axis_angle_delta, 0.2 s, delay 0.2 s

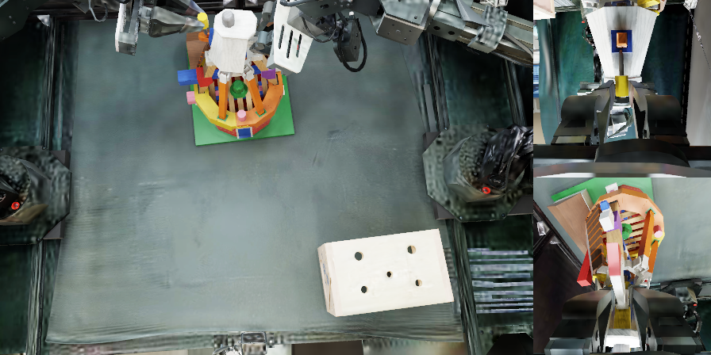R 177 -32 275, 14 48 -86, -97 24 -3, 13. L 193 56 323, -15 -95 -26, 99 -16 1, 13. Camera -191 -26 901, 23 -2 -97, -5 -100 0

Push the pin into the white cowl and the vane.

right gripper: 1.2
left position: 0.0 0.0 0.0; rotation: 0.76 -0.65 -0.06 0.7; gripper: 0.0
